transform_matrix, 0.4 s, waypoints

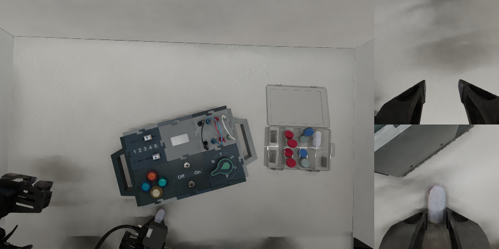R 130 88 17, 32 -11 -94, -35 -94 -1, 23. L 280 379 113, 0 1 -100, 26 97 1, 39. Camera 420 9 631, 3 -2 -100, 1 -100 2
right matrix: 0.880 -0.354 0.315 0.130 -0.336 -0.935 -0.112 0.088 0.335 -0.007 -0.942 0.017; gripper: 0.023
left matrix: -0.967 0.256 -0.002 0.280 0.256 0.967 0.009 0.379 0.004 0.009 -1.000 0.113; gripper: 0.039

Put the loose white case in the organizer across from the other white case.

right matrix: 0.959 -0.272 0.081 0.167 -0.268 -0.962 -0.051 -0.049 0.092 0.027 -0.995 0.075; gripper: 0.011
left matrix: -0.967 0.256 -0.001 0.280 0.256 0.967 0.009 0.379 0.003 0.008 -1.000 0.113; gripper: 0.040
